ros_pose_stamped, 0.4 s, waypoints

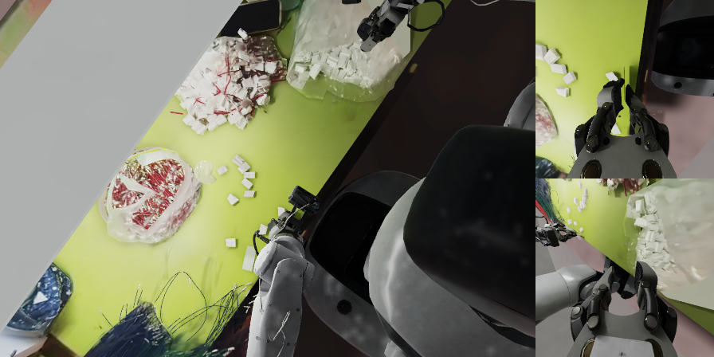R 318 -341 150, 15 63 -76, 28 -77 -58, 35. L 241 94 32, 13 -33 -94, -99 -3 -12, 1. Camera 296 98 1210, 4 -6 -100, -84 -54 0
right_pose: {position: {x: 0.3175, y: -0.3407, z: 0.1505}, orientation: {x: -0.933, y: -0.109, z: -0.116, w: 0.323}}
right_gripper: {position: 0.0352}
left_pose: {position: {x: 0.2405, y: 0.0942, z: 0.0320}, orientation: {x: 0.699, y: -0.692, z: 0.163, w: 0.074}}
left_gripper: {position: 0.0011}

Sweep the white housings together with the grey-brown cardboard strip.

right_pose: {position: {x: 0.3175, y: -0.3407, z: 0.1504}, orientation: {x: -0.933, y: -0.108, z: -0.117, w: 0.324}}
right_gripper: {position: 0.0363}
left_pose: {position: {x: 0.2895, y: 0.0911, z: 0.0285}, orientation: {x: 0.679, y: -0.711, z: 0.169, w: 0.072}}
left_gripper: {position: 0.0000}
